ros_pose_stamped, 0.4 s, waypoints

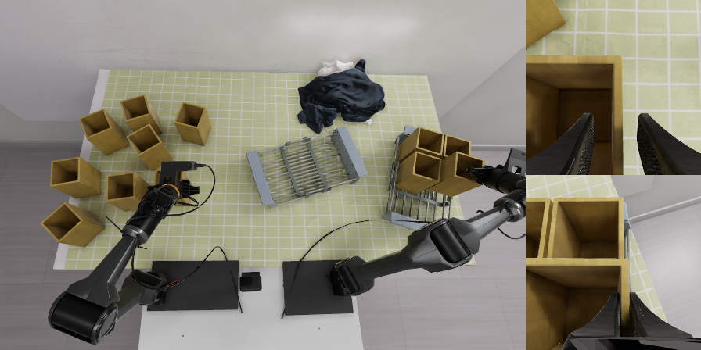R 282 -704 204, 55 -19 -81, -35 -94 -1, 6. L 290 212 135, 49 -1 -87, -4 -100 -1, 29. Camera 3 0 982, 35 -5 -94, -4 -100 4
right_pose: {position: {x: 0.2818, y: -0.7035, z: 0.2041}, orientation: {x: 0.936, y: -0.170, z: 0.305, w: 0.048}}
right_gripper: {position: 0.0062}
left_pose: {position: {x: 0.2898, y: 0.2124, z: 0.1350}, orientation: {x: -0.968, y: 0.019, z: -0.252, w: 0.000}}
left_gripper: {position: 0.0294}

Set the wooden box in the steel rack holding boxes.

right_pose: {position: {x: 0.2805, y: -0.7048, z: 0.1729}, orientation: {x: 0.938, y: -0.169, z: 0.299, w: 0.052}}
right_gripper: {position: 0.0000}
left_pose: {position: {x: 0.2999, y: 0.2115, z: 0.1205}, orientation: {x: -0.967, y: 0.020, z: -0.256, w: -0.001}}
left_gripper: {position: 0.0300}
